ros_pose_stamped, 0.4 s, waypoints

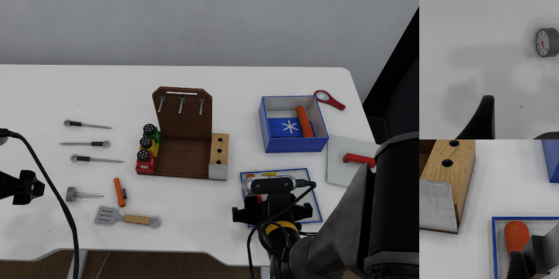R 250 -116 86, 82 5 -57, 7 -100 3, 43. L 216 347 158, 34 -1 -94, -1 -100 1, 80. Camera 9 -10 634, 56 1 -83, 2 -100 0
right_pose: {position: {x: 0.2502, y: -0.1164, z: 0.0864}, orientation: {x: -0.885, y: -0.039, z: -0.463, w: 0.006}}
right_gripper: {position: 0.0427}
left_pose: {position: {x: 0.2156, y: 0.3474, z: 0.1584}, orientation: {x: 0.985, y: -0.006, z: 0.175, w: 0.004}}
left_gripper: {position: 0.0796}

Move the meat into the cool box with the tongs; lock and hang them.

right_pose: {position: {x: 0.2537, y: -0.1120, z: 0.0780}, orientation: {x: -0.883, y: -0.033, z: -0.468, w: 0.017}}
right_gripper: {position: 0.0412}
left_pose: {position: {x: 0.2157, y: 0.3472, z: 0.1585}, orientation: {x: 0.985, y: -0.006, z: 0.175, w: 0.005}}
left_gripper: {position: 0.0799}
